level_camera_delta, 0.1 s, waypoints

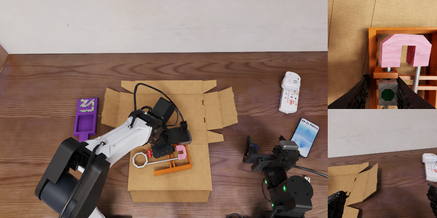R 301 643 257, 1 10 100, 100 5 -2, 93. L 8 767 276, 32 95 4, 20 -3 -98, 30. Camera 818, -1 87 50, 100 1 0

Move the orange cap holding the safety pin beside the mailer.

R500500500500500500500 L501499505502498499470
